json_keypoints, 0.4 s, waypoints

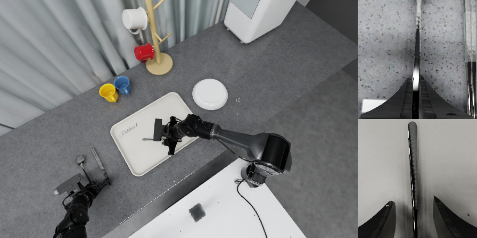R 344 -53 25, 28 40 -87, 81 -59 -1, 37. L 350 305 18, 51 -2 -86, 0 -100 2, 8. Camera 155 -4 760, 29 -20 -93, -56 -83 0
{"right": {"points": [310.6, -101.1, 129.3, 320.9, -36.2, 25.0, 366.8, -69.6, 24.2]}, "left": {"points": [289.0, 306.9, 121.7, 349.9, 290.7, 18.6, 349.7, 318.7, 18.0]}}

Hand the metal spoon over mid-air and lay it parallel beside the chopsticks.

{"right": {"points": [310.5, -101.5, 122.4, 319.7, -38.7, 16.5, 366.9, -72.5, 16.4]}, "left": {"points": [290.0, 309.7, 115.2, 349.4, 299.1, 11.0, 349.5, 319.1, 10.9]}}
